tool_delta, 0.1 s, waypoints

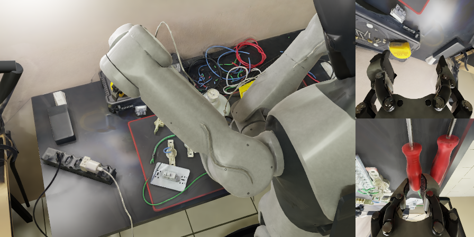R 153 1093 573, -17 99 -5, 29 0 -96, 23. L -178 950 771, -20 97 16, -61 0 -80, 84. Camera 1119, 0 82 57, 100 0 0

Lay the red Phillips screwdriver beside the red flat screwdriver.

R501501507500500500512 L500500500500500500501
